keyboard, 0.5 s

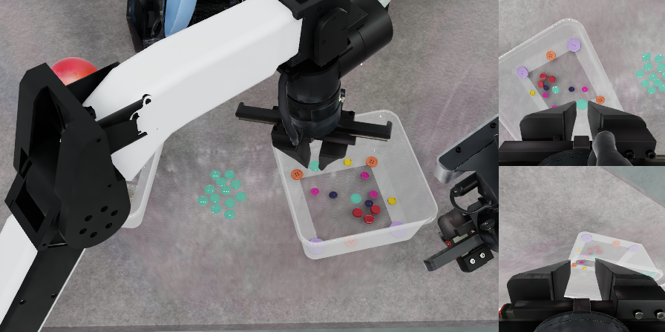R 208 606 304, -22 88 42, -88 1 -48, 29. L 58 616 403, 8 100 -1, -96 8 26, 13. Camera 717, -3 84 54, 100 3 0

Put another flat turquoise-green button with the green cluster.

R> x1 L> a70 w16 q4 j1 x13
